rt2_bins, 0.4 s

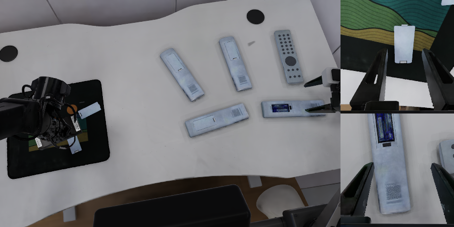R 333 -428 52, 16 63 -76, 97 -25 0, 69. L 327 242 46, 11 3 -99, 27 -96 0, 41. Camera 102 -1 778, 32 -5 -95, -15 -99 0

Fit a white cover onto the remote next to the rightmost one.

0 127 138 131 131 128 137 62 128 128 128 128 128 128 143
